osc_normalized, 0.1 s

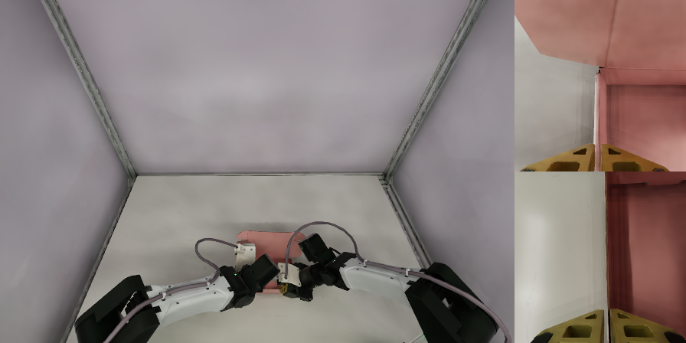R 227 -47 45, 1 64 -77, 100 -1 0, 1. L 271 69 67, 61 0 -79, 0 -100 -1, 2. Camera -73 42 861, 70 -2 -71, -1 -100 1

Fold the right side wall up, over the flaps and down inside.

[0.000, 0.000, 0.000, 0.000, 0.000, 0.000, 1.00, 0.000, 0.000, 0.000, 0.000, 0.000, 0.000, 1.00]
